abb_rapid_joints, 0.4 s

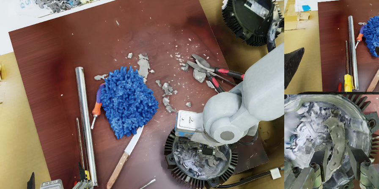R joints 11 58 -108 105 94 -32 29, 256 -139 63, 2 2 -100, 87 -50 0, 31. L joints 114 -74 -30 -123 -10 14 -2, 308 213 209, 82 -12 -57, -15 -99 -1, 101. Camera 121 82 1194, 27 -11 -96, -37 -93 0
T_ROB_R: MoveAbsJ [11.1,58.3,-107.8,104.5,94.5,-31.6,29.3], vmax, fine, tool0;
T_ROB_R: g_MoveTo 31.0;
T_ROB_L: MoveAbsJ [114.2,-73.8,-29.9,-122.8,-9.9,14.1,-1.6], vmax, fine, tool0;
T_ROB_L: g_MoveTo 101.4;

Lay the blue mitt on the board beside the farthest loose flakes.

T_ROB_R: MoveAbsJ [17.3,60.9,-108.6,105.1,103.6,-28.3,30.1], vmax, fine, tool0;
T_ROB_R: g_MoveTo 39.2;
